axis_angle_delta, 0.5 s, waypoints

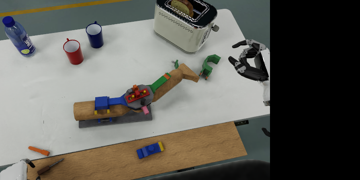R 417 -287 378, 37 82 44, 78 -53 33, 26, tips -59 125 175, -65 174 194, -64 126 142, -82 132 131, -102 138 120. L 269 345 44, 23 -38 -90, 91 40 6, 33, tips 19 120 183, 21 191 193, 28 136 142, 50 141 136, 71 145 129. Camera 98 30 867, 46 -8 -89, -17 -99 0

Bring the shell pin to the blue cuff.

right position: 0.0 0.0 0.0; rotation: 0.84 0.51 -0.20 0.1; gripper: 2.9; thumb: 0.0 0.0 0.0; index: 0.0 -0.1 0.0
left position: 0.2 -0.4 -3.5; rotation: -0.48 0.22 0.85 0.3; gripper: 3.1; thumb: 0.0 -0.1 0.0; index: 0.0 0.0 0.0; middle: 0.0 0.0 0.0; ring: 0.0 0.0 0.0
